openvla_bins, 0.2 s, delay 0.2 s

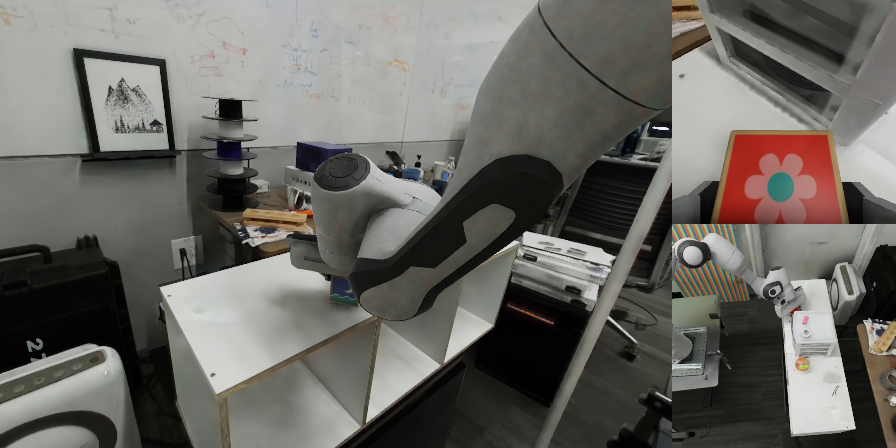R 22 104 622, 5 60 80, 97 15 -17, 57. Camera 668, 7 -93 -37

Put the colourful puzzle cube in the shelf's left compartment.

130 115 114 128 128 128 172
